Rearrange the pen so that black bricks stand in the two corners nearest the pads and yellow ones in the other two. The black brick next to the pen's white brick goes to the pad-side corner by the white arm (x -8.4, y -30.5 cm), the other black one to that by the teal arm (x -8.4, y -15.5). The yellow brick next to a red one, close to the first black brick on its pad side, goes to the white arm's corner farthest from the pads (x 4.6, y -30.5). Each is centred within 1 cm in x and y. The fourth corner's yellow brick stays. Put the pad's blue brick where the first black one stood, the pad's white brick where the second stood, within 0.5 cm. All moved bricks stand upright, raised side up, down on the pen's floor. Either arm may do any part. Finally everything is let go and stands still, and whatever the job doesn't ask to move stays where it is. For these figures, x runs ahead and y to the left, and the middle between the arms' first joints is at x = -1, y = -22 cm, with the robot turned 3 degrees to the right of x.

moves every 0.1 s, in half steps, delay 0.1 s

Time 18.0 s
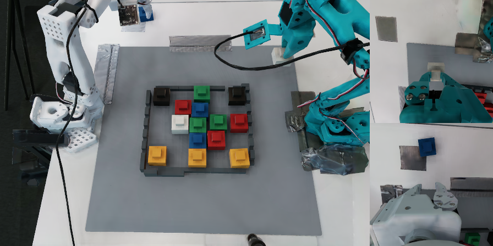C564 R478621375506599515400507498020 L545617342500600506502506400015

R491500519501498501500 L461498438
R492502515 L463500436496500498490
R497500508 L464502438
R500500500 L463504436497500497490
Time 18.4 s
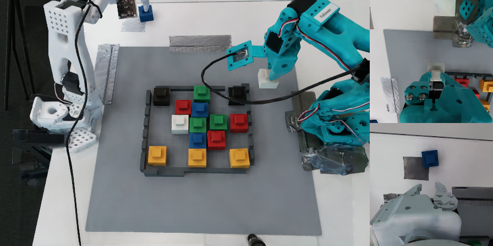C564 R477621378506598516400507498020 L538618331499600504500504400015

R503500497 L464506435496500496490
L463506436
L463506442500498497490
L467504449
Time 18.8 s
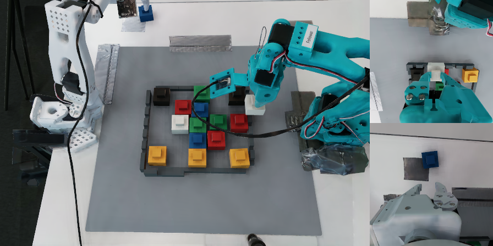C564 R477621378506598516400507498020 L531619318503600502498502400015

L472502461500500500490
L477502469
L480502472
L483502475
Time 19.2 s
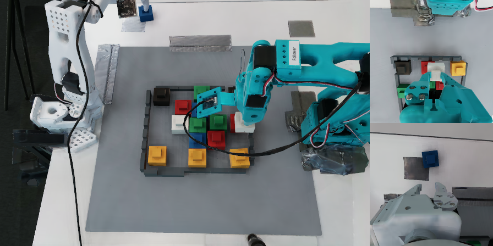C564 R477621378506599516400507498020 L526620311503600502498502400015

L487502480500500500490
L489500485
L492500488
L495506494
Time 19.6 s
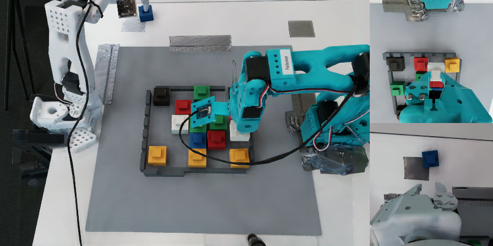C564 R477621378506599516400507498020 L524620308503600502498502400015

L499512499
L501514501500502497490
L503512500
L501506501
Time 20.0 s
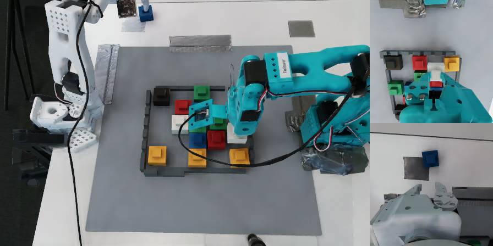C564 R477621378506599516400507498020 L524622308502600502498502400015

hold
hold
hold
R498502518507494496500 L501506499
R499502537513488493500 L502510496500500497490
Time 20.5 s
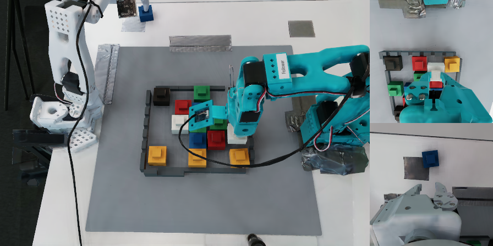C564 R477621378506599516400507498020 L524622308502600502498502400015

R501504551517484492500 L503516497
R502506552517482492500 L503518500
R501506540513486493500 L503514500
R502516523504492496500 L500514497
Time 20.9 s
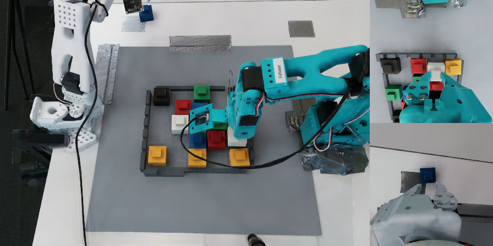C564 R478622387509596526401512489020 L524625308503600502497502400015

R502522514 L500516497
R502522511499496499500 L502514496
R501510507 L500506497
R500510503 L501504499
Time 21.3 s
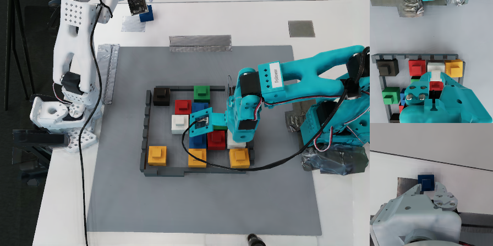C564 R478625389509596527402513488020 L524628308503600502497502400015

R499512501 L500506500
R500512503 L500506500
R500512503 L500506500
R501508504 L500504500
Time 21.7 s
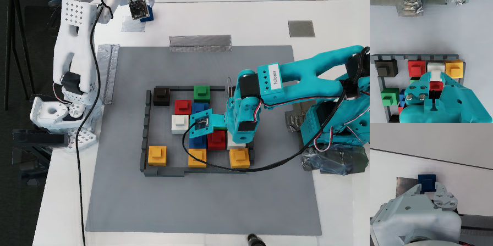C564 R478629389508597524402512487020 L524629308503600502497502400015

L499500499
R500496503 L499498499
hold
R501496504
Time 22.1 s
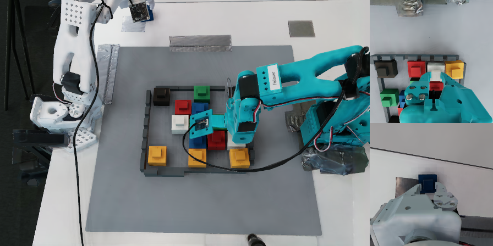C564 R478630388508597524402512487020 L524629308503600502497502400015

R501496504
R501494504
R501494504
R501494504
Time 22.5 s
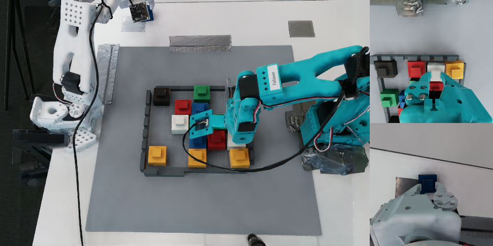C564 R478630388508597525402512487020 L524629308504600502497502400015

R501496504
R500496503
hold
R500496503
R501494504
R501496504
R501494504
R501496504
R500496503
hold
R500496503
R501494504
R501496504
R501494504
R501496504
R500496503
hold
R500496503
R501494504
R501496504501498499480 L499500499500498500514
R501496504501498499480 L499500499500500500506
R501494504504500499486 L499480496500500503507
R500498500501500499486 L499458493
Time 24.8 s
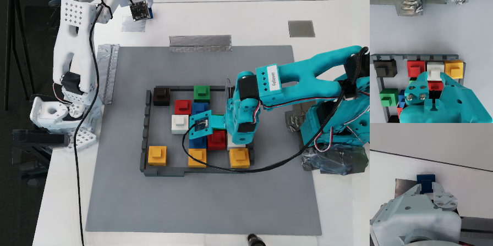C564 R478629389509596526402513487015 L524628307504600502497502400021

R499478501501498499486 L510452472500498506500
R500460503504498499490 L519454453500498506500
R501456504509498497490 L526470440498496504509
R500462503510498496490 L529484437498498504509
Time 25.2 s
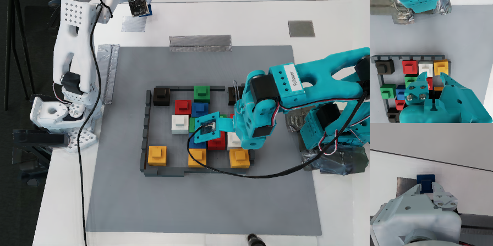C564 R478625389509596526402513487015 L527620299500600502496502400025

R500460503512498495490 L535490438499496501506
R505472479502486493490 L529492443499496501505
R512486454490476493490 L526492446
R515488443489472491490 L515496472
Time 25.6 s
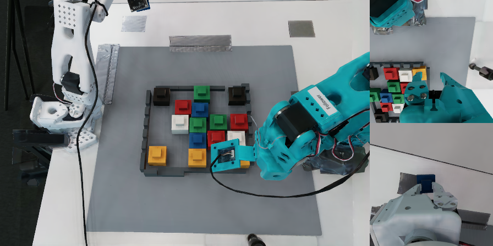C564 R477621384509596525405516475015 L533618286499600500496500400033

R518484440490470490490 L506498495
R515484437489470491490 L501500504
R514486435488470492490 L503502503
R512488434487470495490
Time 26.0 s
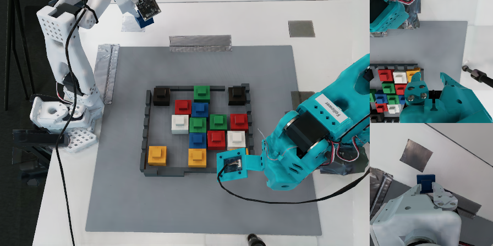C564 R480618372510598519414518451015 L533617285498600500497500400034

R511490432486470497490
R512492434487468498490
R512492434489468497490
R511494432489470500490
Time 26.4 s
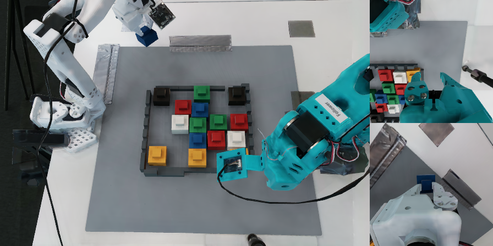C564 R482617358508599510430513430015 L533617285498600500497500400034

R510496434489468502490
R511498435489468502490
R511498435491470503490
R510500434493470504490
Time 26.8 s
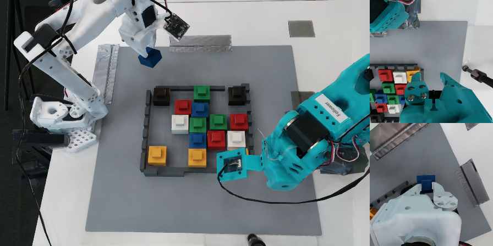C564 R484617345504600502450504413015 L533617285499600500497500400034

R510502434493468507490
R511504432495470510490
R508506432497468511490
R508506432500470511490
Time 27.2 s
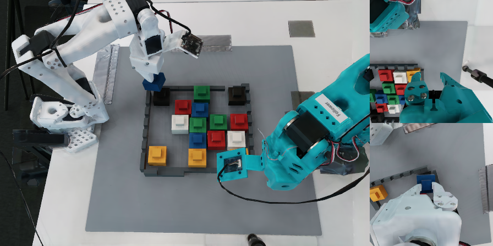C564 R486618331497600498475497403015 L533617285499600500497500400034

R510506434504472510490
R511506438504472510490
R508506447505476512490
R505504468504488504490
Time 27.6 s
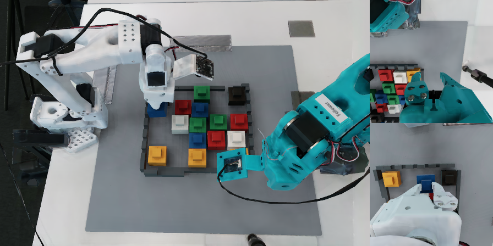C564 R487619319490600499498498400015 L533617285499600500497500400034

R500518489501500507490
R499530499500500508490
R500532500501500507490
R500526500500500506490
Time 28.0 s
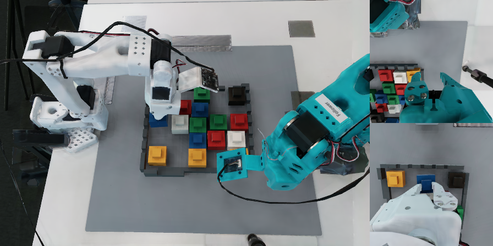C564 R487623317485599499498499400015 L533617285499600500497500400034

R500518500
R501514499
R506514497
R507516496
